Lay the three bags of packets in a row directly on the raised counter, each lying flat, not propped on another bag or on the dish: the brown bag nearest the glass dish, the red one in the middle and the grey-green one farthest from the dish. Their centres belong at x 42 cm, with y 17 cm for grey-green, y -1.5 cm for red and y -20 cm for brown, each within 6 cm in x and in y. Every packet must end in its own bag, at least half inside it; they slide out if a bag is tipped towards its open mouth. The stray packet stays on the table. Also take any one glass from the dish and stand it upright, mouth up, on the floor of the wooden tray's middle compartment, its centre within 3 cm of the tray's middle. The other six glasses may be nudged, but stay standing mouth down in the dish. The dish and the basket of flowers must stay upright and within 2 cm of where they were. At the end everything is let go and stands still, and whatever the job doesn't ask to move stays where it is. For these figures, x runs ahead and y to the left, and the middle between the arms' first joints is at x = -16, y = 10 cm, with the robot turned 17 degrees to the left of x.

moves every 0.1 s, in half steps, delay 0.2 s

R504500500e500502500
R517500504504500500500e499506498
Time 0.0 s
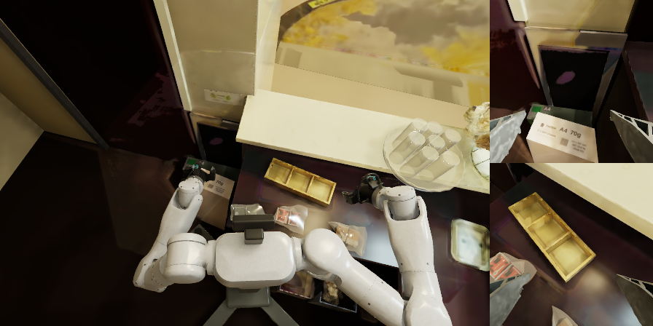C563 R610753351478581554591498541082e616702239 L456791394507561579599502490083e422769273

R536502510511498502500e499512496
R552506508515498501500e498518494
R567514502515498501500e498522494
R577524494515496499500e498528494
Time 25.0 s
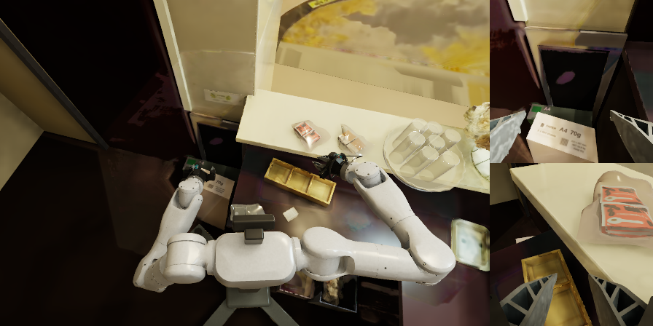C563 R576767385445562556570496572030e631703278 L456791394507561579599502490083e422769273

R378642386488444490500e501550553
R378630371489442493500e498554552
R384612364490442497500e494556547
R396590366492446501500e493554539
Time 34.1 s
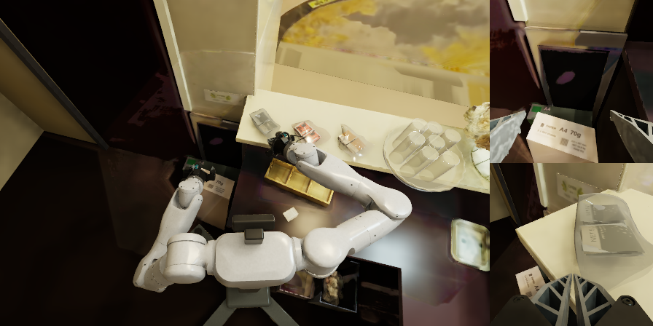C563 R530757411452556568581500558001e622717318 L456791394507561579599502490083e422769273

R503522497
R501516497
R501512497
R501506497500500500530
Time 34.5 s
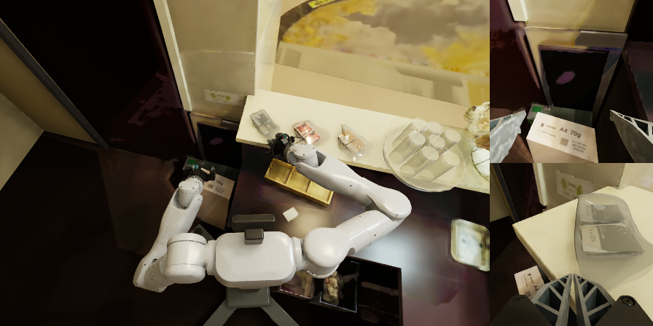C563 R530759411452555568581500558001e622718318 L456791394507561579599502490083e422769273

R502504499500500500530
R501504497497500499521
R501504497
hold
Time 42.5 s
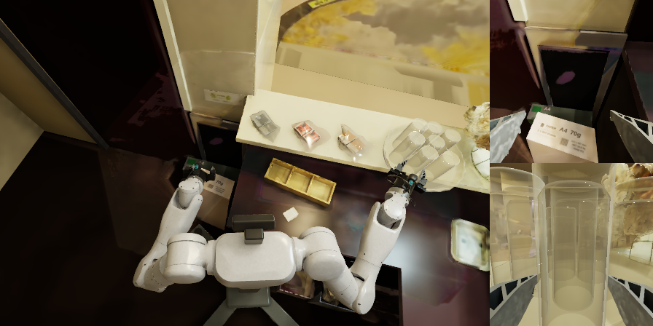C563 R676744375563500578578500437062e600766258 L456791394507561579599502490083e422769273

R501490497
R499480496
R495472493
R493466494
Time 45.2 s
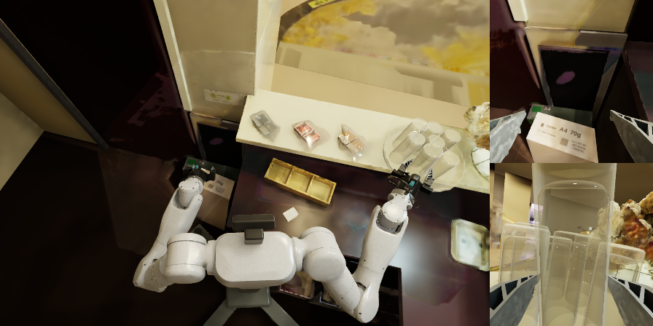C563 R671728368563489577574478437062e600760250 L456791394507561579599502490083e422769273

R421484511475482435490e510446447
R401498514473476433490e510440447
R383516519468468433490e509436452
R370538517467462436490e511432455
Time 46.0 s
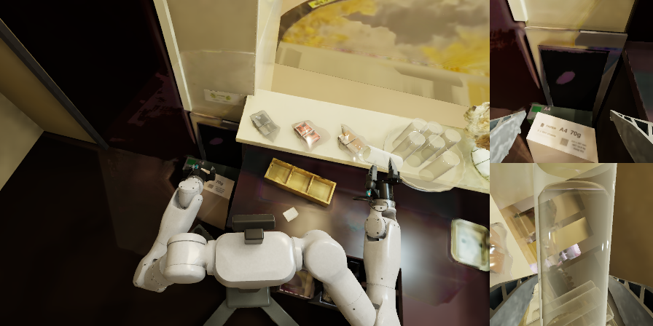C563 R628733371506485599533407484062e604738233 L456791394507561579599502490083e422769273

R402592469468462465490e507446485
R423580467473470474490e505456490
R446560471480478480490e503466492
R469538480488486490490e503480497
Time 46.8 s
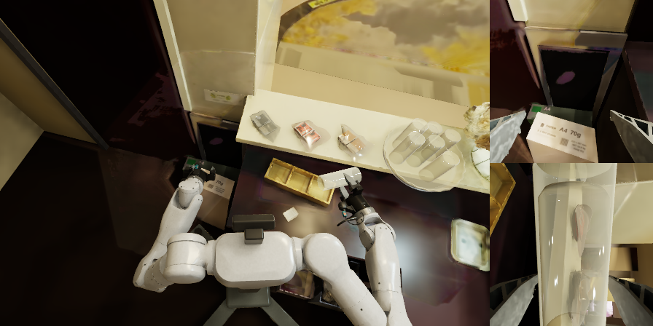C563 R603754363472515595501401516062e605725228 L456791394507561579599502490083e422769273

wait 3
R503500501512494459490
R503500501524488418490
R503494501531486407490
R501494502531486407490
R498494501529486408490
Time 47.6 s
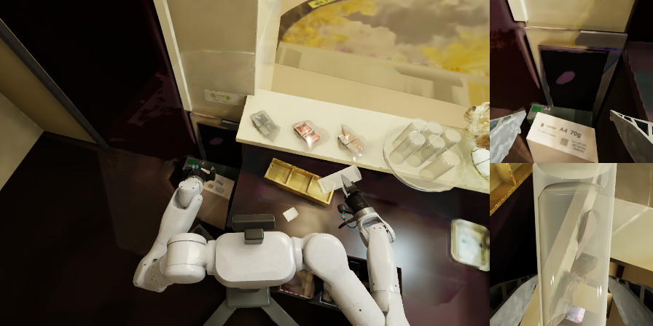C563 R603755363472516595453412502062e604727228 L456791394507561579599502490083e422769273

R498494501529484408490
R498496501528484406490
R500498500530484405490
R497498499530484405490
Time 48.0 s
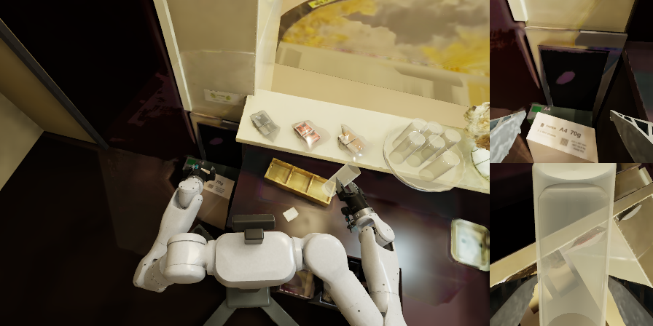C563 R603755364473516595409465480062e603728228 L456791394507561579599502490083e422769273

R497500499528484406490
R500498500528484406490
R501498502528484406490
R501498502516492447490
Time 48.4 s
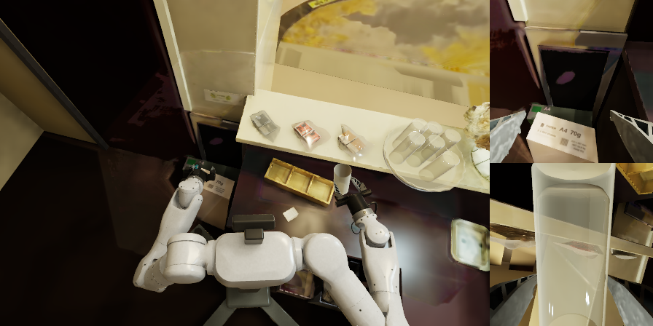C563 R603755363472515595410530468062e604727228 L456791394507561579599502490083e422769273

R501494502507500489490
R498496501
R498496501
R498496501
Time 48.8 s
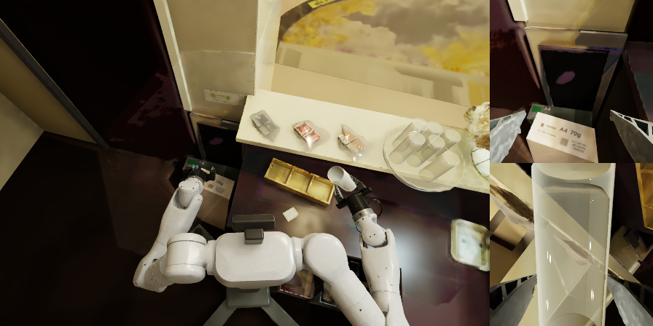C563 R603755363472516595426560468062e604727228 L456791394507561579599502490083e422769273

R498494501
R498496501
hold
hold
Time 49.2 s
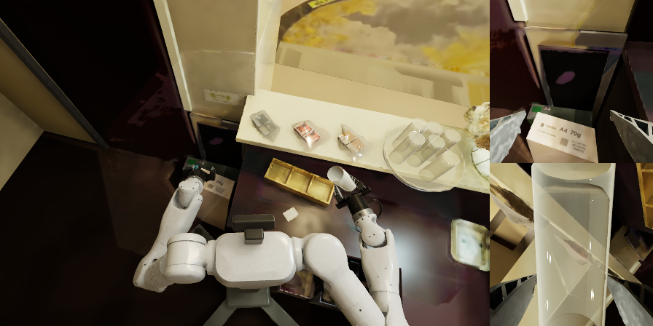C563 R603755364472515595426560469062e604727228 L456791394507561579599502490083e422769273

hold
R501500502501500502490e501502502
R500506506503504507490e501510504
R501514515505508513490e501524508
R498522522506512521490e501536513
R496528529508516527490e498546518
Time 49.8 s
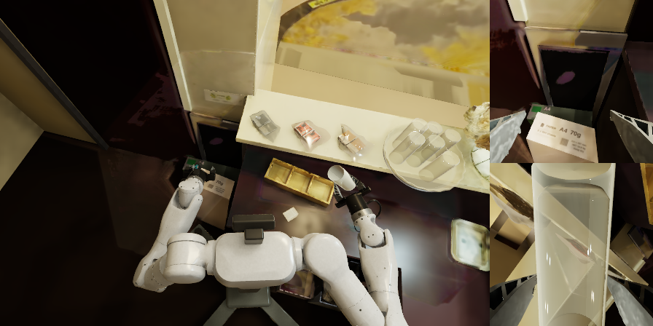C563 R603755364474512596423558471062e604729228 L456791394507561579599502490083e422769273

R487536533507516529490e498554522
R479542536508516531490e498560529
R468546540506516534490e498562533
R458550542505514535490e498562539
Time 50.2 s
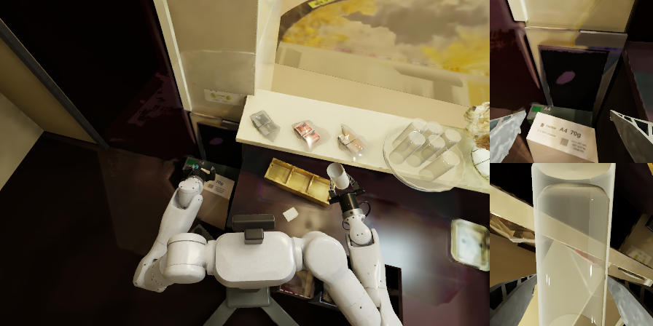C563 R602761370484503599411543484062e603737232 L456791394507561579599502490083e422769273

R446550544504512533490e497562544
R439550542501510530490e496558546
R429548538500508528490e494554547
R427542534498506524490e494548547
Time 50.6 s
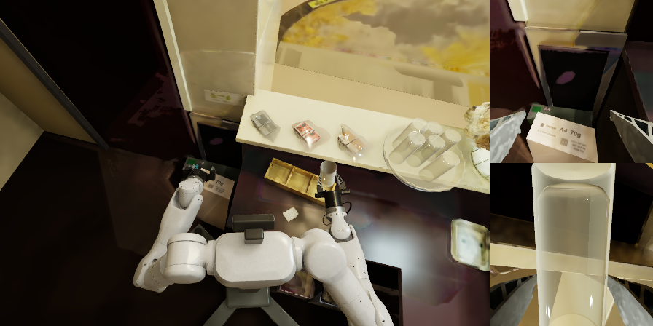C563 R592773379496498600402518496062e602750240 L456791394507561579599502490083e422769273

R428538530497504520490e496542544
R434530523497502514490e496534540
R441524518497500510490e498526535
R454516513498498507490e499518526
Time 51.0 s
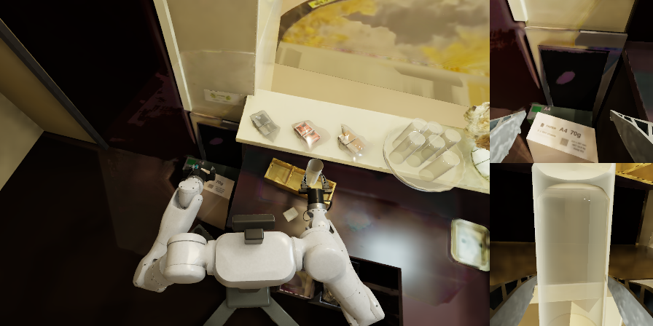C563 R579781384501500600400504501062e601758248 L456791394507561579599502490083e422769273

R471508509e500512517
R489504504e500504506
R496502501
hold
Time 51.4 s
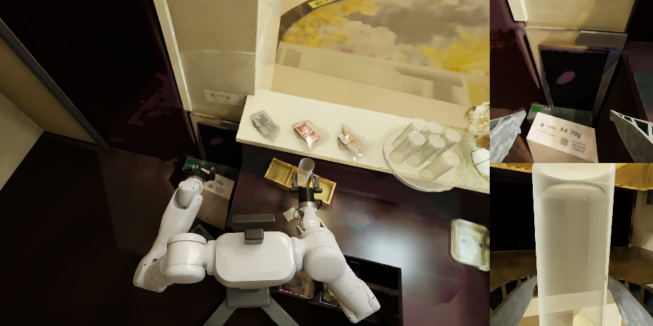C563 R573783386501500600400500501062e601761252 L456791394507561579599502490083e422769273

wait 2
R498512501
R498520501
R500526500
R500524500
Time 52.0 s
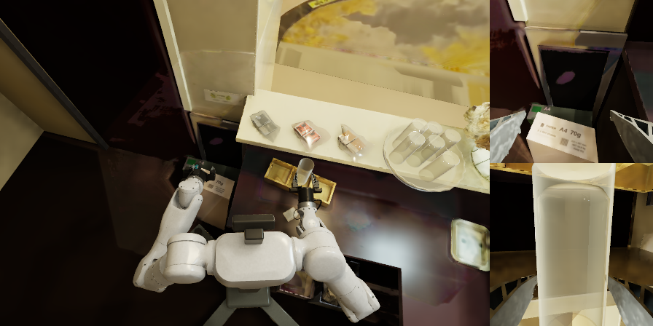C563 R573785386501500600400501501062e600762252 L456791394507561579599502490083e422769273

R500524500
R498524501
R498526501
R498526501e507502512
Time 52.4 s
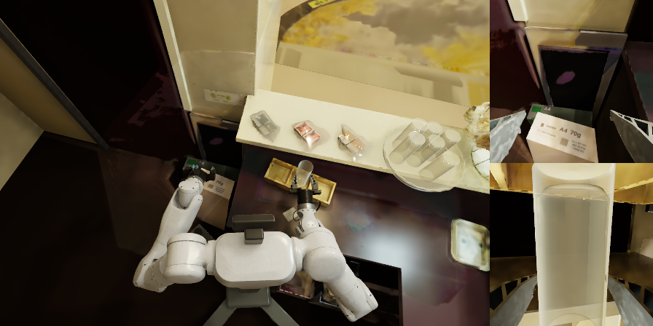C563 R573789386501500600400501501062e599763253 L456791394507561579599502490083e422769273

R498524501e508502514
R498524501
R500518500
R500512500
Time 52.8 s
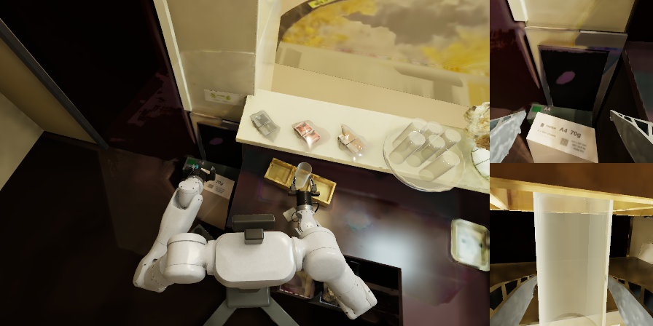C563 R572794386500500600400500500062e600764255 L456791394507561579599502490083e422769273

R498504501501500502522
R497502499499500503522
R497502499498500501519e506498504
R499504498
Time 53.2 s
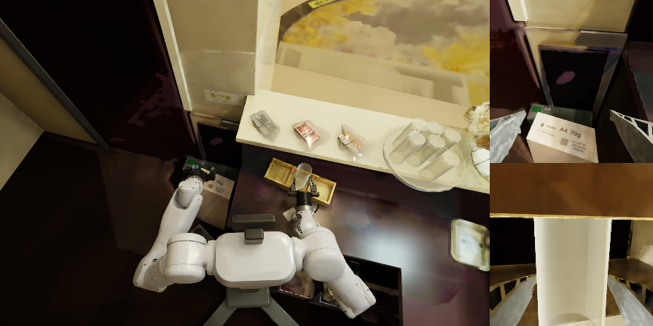C563 R573796386501500600400500501080e599764255 L456791394507561579599502490083e422769273

R499506498
hold
hold
R501502491
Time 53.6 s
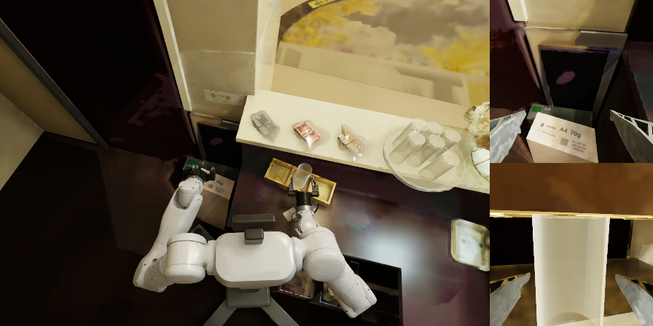C563 R572796386501500600400500501082e600764255 L456791394507561579599502490083e422769273

R499502481
R500500477
R500498477
R500494477
R500494478e517482494
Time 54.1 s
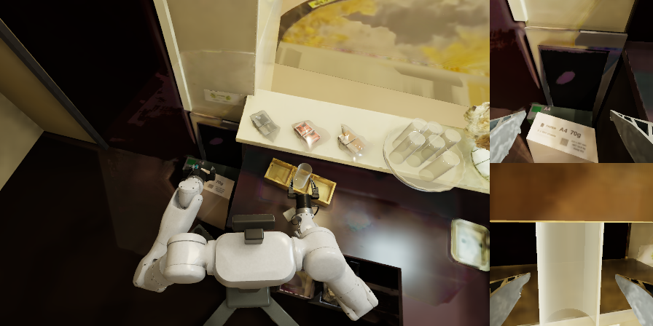C563 R572796383501501600400500501082e600763254 L456791394507561579599502490083e422769273

R501496487e518486502
R498496488
R499492485
R498494484
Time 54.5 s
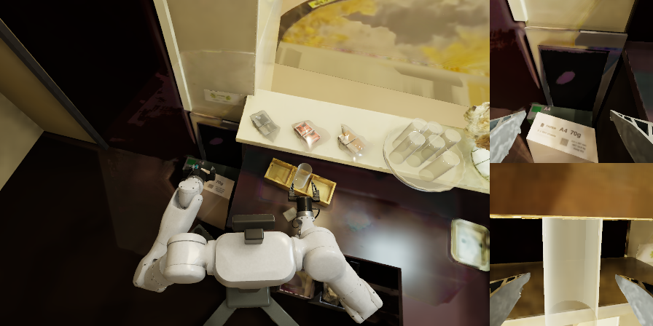C563 R573796379501501600400500501082e602760252 L456791394507561579599502490083e422769273

R499494487
R500492489
R500490489
R500492489e516486503
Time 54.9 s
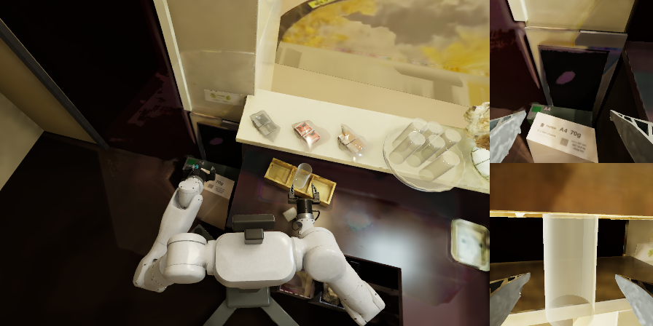C563 R572795376501501600400500501082e603758251 L456791394507561579599502490083e422769273

R501488487e519484504
R496486484
R499482485
R499478487
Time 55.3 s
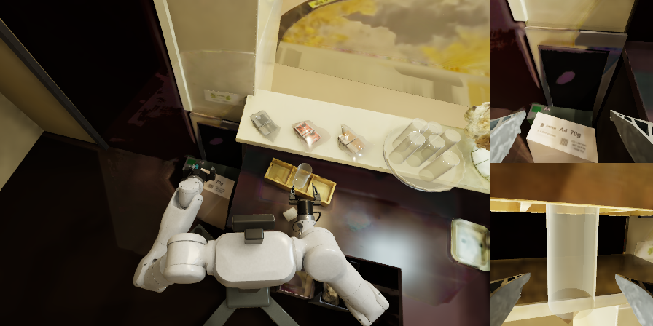C563 R572793374501501600400500501082e605756250 L456791394507561579599502490083e422769273

R500484494
R499494496
R502498499
hold
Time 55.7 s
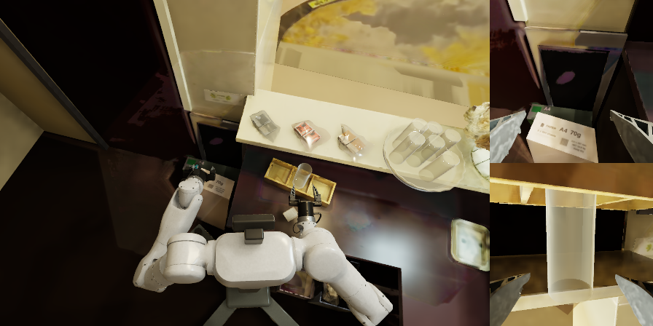C563 R572791372501501600400500501082e607754249 L456791394507561579599502490083e422769273

hold
hold
hold
hold
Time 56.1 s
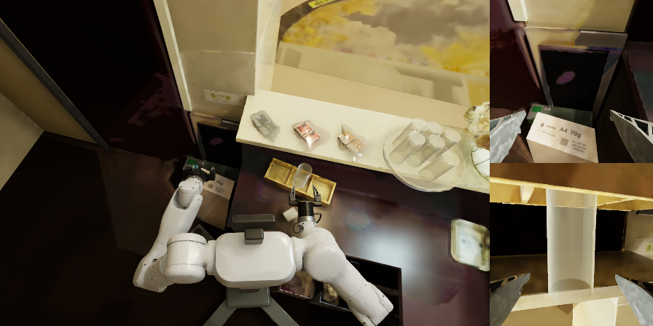C563 R572791372501501600400500501082e607753249 L456791394507561579599502490083e422769273

hold
hold
hold
hold
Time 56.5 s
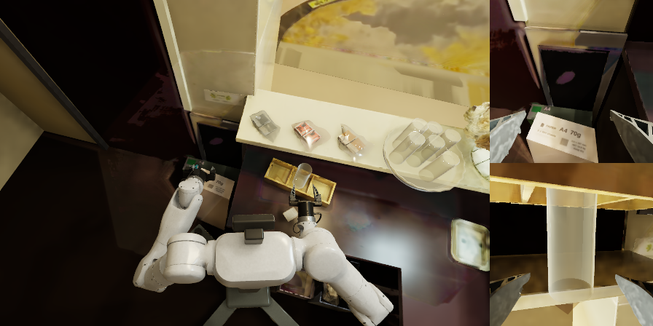C563 R572790372501501600400500501082e607753249 L456791394507561579599502490083e422769273

hold
hold
hold
hold
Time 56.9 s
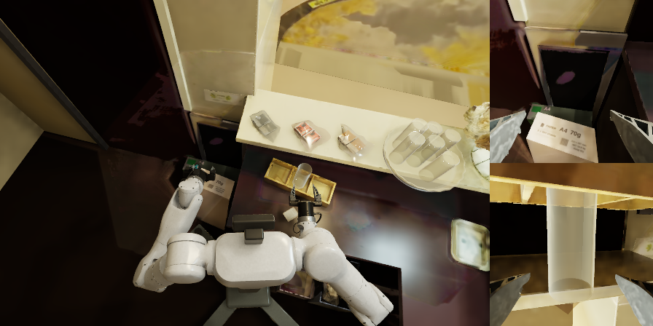C563 R572790372501501600400500501082e607753249 L456791394507561579599502490083e422769273

done
